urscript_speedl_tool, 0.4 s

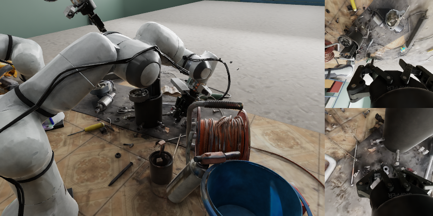R 72 613 891, -43 88 -17, -34 1 94, 30. L -287 250 1101, 42 89 18, -43 3 90, 88. Camera 639, 0 53 85, 100 0 0

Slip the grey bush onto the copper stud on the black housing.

speedl(in_tool([-0.002, -0.001, 0.005, 0.00, 0.00, 0.00]), a=5) # right
rq_move(166) # right
speedl(in_tool([0.000, 0.000, 0.000, 0.00, 0.00, 0.00]), a=5) # left
rq_move(0) # left
